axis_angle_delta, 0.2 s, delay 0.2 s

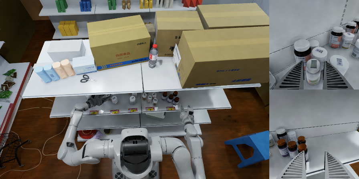R 389 -455 161, 86 -22 -46, -25 -97 0, 53. L 582 249 85, 66 -56 -50, -65 -76 0, 56. Camera -159 4 1304, 55 -2 -84, -5 -100 -1

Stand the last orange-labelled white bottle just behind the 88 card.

right position: 0.0 0.0 0.0; gripper: 5.5
left position: 0.7 -0.3 -0.5; rotation: -0.05 -0.66 0.75 0.7; gripper: 5.1
